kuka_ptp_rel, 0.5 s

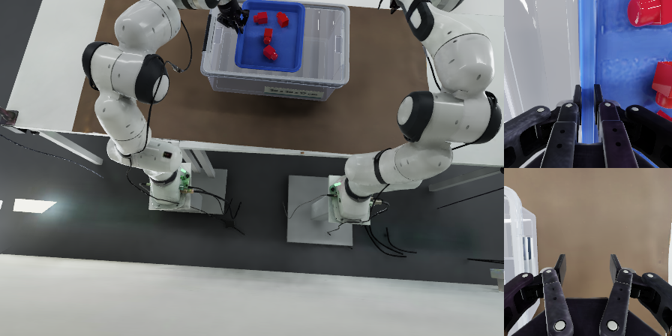R joints -4 -6 -3 -110 1 121 -5, 605 -468 310, 29 1 -96, -2 -100 -2, 56. L joints -13 7 -13 -106 -18 119 -12, 560 135 203, -1 -31 -95, -3 -95 31, 14. Camera -277 30 1180, 26 1 -97, 8 -100 1

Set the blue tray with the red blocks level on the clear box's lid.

R: GRIP(55.3)
L: PTP_REL {A1 0.08, A2 -0.10, A3 -0.09, A4 0.01, A5 0.09, A6 -0.05, A7 -0.06}
L: GRIP(49.6)
